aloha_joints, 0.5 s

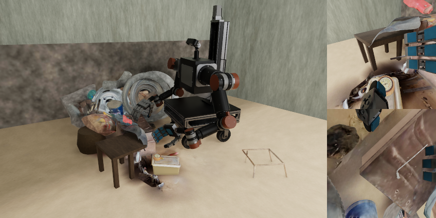R joints 103 -93 77 58 -73 28 -130, 427 -292 190, 10 -20 -98, -99 -15 -7, 127, tips -102 -39 148, -158 -192 133, -124 -204 134, -96 -223 130. L joints -91 -59 -86 76 -105 -75 -15, 460 367 224, 85 27 -45, 38 -91 18, 73, tips -102 56 141, -118 145 144, -88 158 142, -59 170 138. Camera 943 1739 1035, -32 -88 -34, -94 34 0
[-1.581, -1.023, -1.497, 1.334, -1.828, -1.317, -0.265, 0.50, -0.102, 0.056, 0.141, -0.118, 0.145, 0.144, -0.088, 0.158, 0.142, -0.059, 0.170, 0.138, 1.799, -1.622, 1.348, 1.016, -1.280, 0.487, -2.264, 0.90, -0.102, -0.039, 0.148, -0.158, -0.192, 0.133, -0.124, -0.204, 0.134, -0.096, -0.223, 0.130]

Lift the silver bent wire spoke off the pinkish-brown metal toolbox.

[-1.581, -1.023, -1.497, 1.334, -1.828, -1.317, -0.265, 0.52, -0.101, 0.056, 0.141, -0.118, 0.145, 0.144, -0.088, 0.157, 0.142, -0.058, 0.169, 0.138, 1.768, -1.572, 1.296, 1.050, -1.223, 0.495, -2.267, 0.91, -0.102, -0.040, 0.148, -0.159, -0.194, 0.131, -0.124, -0.204, 0.134, -0.096, -0.223, 0.131]
